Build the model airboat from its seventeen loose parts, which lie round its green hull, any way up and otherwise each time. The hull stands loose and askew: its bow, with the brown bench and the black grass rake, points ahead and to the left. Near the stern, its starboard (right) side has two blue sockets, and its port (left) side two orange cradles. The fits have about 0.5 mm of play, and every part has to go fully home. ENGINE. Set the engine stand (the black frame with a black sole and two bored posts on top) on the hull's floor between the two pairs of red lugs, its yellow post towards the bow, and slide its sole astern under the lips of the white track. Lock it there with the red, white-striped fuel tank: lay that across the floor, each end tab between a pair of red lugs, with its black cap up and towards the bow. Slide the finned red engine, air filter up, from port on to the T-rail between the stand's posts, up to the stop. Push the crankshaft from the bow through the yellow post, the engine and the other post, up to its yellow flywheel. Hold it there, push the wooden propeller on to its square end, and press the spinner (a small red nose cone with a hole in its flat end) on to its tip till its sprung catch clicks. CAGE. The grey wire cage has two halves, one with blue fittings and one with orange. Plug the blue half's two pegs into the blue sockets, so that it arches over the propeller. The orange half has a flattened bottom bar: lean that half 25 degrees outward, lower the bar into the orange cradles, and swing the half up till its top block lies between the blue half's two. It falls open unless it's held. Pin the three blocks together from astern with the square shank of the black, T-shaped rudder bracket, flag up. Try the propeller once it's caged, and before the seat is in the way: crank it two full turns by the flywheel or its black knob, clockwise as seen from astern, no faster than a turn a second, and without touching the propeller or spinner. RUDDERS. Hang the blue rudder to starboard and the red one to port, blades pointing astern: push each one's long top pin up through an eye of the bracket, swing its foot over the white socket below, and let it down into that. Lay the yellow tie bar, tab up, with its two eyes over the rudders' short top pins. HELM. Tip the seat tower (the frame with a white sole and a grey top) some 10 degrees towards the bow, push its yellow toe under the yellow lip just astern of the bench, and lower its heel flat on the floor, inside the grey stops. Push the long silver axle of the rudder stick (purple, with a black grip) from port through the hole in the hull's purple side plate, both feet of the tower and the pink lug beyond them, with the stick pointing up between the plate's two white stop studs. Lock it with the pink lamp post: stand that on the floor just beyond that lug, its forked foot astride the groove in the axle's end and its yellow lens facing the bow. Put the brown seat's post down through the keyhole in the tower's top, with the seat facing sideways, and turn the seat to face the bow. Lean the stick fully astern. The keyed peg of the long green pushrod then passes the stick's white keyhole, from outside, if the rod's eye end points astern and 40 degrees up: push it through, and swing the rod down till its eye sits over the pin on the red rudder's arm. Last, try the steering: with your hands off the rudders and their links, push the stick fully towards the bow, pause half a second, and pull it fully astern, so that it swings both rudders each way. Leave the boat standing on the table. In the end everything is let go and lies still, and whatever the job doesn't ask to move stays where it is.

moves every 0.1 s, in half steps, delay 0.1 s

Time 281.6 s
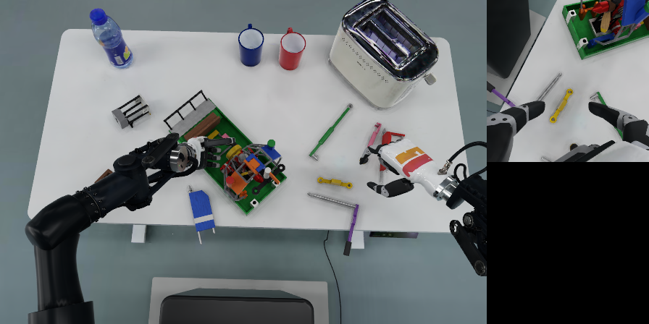C574 R572700301446584499467480592043e612629220 L497729329594524523469591527012e429655267

L498522496
L494522492
L489520488
L485516487
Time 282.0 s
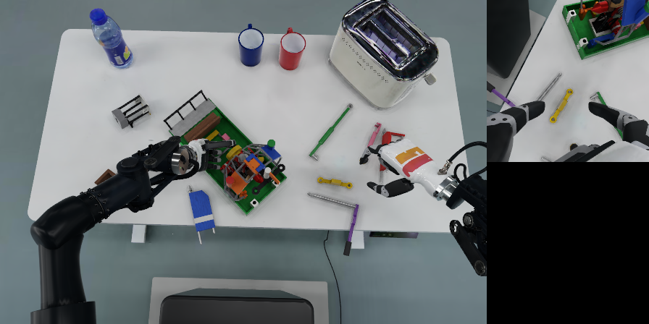C574 R572700301446584499467480592043e612629220 L497733328594524523470591528012e429656267

L481510487
L481506487
L481498487
L481492489
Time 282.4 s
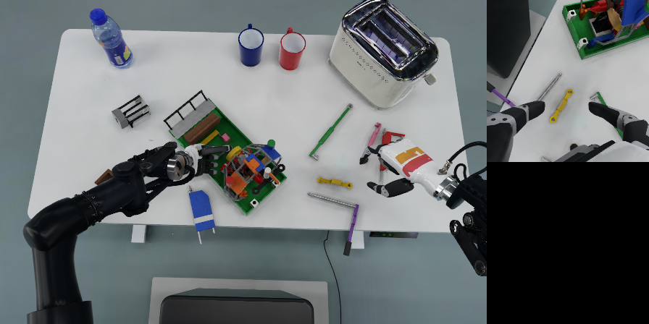C574 R572700301446584499467480592043e612629220 L494734325594524523470591527012e427656267

L486486491e488478497
L490482494e492476498
L494478498
L496478500
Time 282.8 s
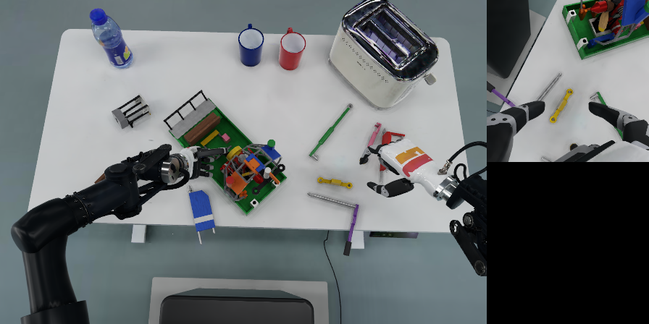C574 R572700301446584499467480592043e612629220 L492731323594525523470591527012e424653266

L500478504
L504478508
L509482512
L513486513
